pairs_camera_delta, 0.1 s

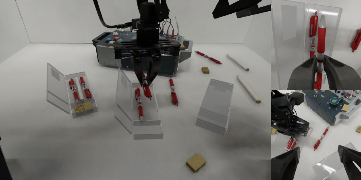R 174 -141 289, -41 21 89, 87 -22 45, 68. L 25 -26 419, -1 81 58, 99 -7 11, 9. Camera 312, 0 -81 -59

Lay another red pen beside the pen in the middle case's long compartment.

R: position x=+0 y=+0 z=+0 rotation rx=+0.1 ry=+0.0 rz=+0.1 | L: position x=+17 y=+10 z=+9 rotation rx=+0.7 ry=+3.1 rz=+1.0 grip=-9
